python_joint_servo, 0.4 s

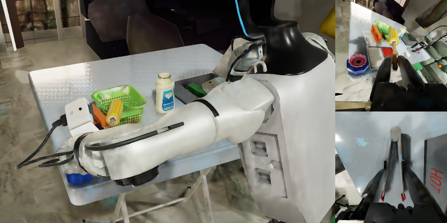R joints -50 -76 48 -2 26 51 51, 252 -252 20, 8 14 -99, 83 -55 -1, 43. L joints -37 92 -50 -3 -97 2 -42, 289 161 136, 49 -80 -34, -67 -59 44, 9. Camera -261 594 571, 58 -66 -48, -75 -66 0
right.servo_j([-0.872, -1.332, 0.831, -0.042, 0.451, 0.899, 0.895])
right.gripper.move(0.043)
left.servo_j([-0.646, 1.601, -0.871, -0.048, -1.686, 0.033, -0.731])
left.gripper.move(0.009)

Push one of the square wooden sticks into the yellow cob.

right.servo_j([-0.868, -1.335, 0.829, -0.043, 0.449, 0.901, 0.897])
right.gripper.move(0.068)
left.gripper.move(0.000)
